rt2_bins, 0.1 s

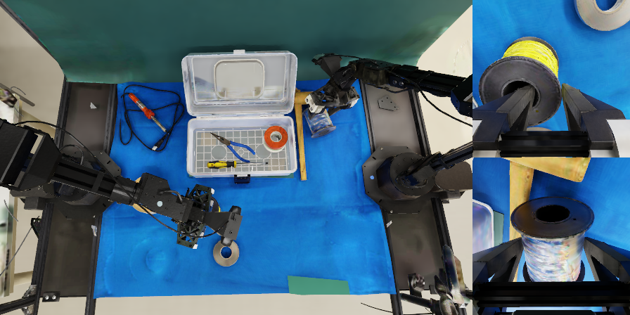R 203 -246 57, -17 22 -96, 26 -93 -26, 62. L -110 113 81, -3 -8 -100, -96 29 1, 24. Camera -164 13 890, 27 0 -96, -1 -100 -1

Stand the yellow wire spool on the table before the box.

0 128 128 128 128 128 128 0 128 128 128 128 128 128 255
